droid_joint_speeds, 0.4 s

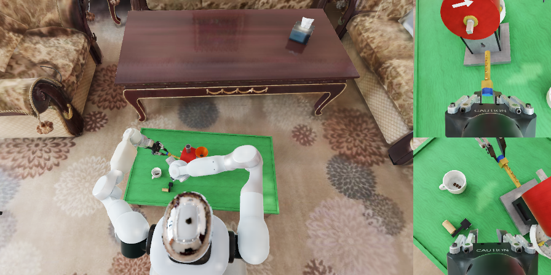R joints 30 89 -85 92 142 -27 54, 406 152 318, 23 15 -96, 67 -74 5, 39. L joints 11 -51 16 -51 6 -25 73, 582 256 262, 9 -55 -83, -93 26 -27, 22. Camera -85 -34 1651, 51 2 -86, 8 -100 2

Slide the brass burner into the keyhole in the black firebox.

[-0.04, -0.02, 0.04, 0.00, -0.03, -0.03, 0.04, 0.61, -0.14, -0.13, 0.15, 0.25, -0.02, -0.13, -0.03, 1.00]
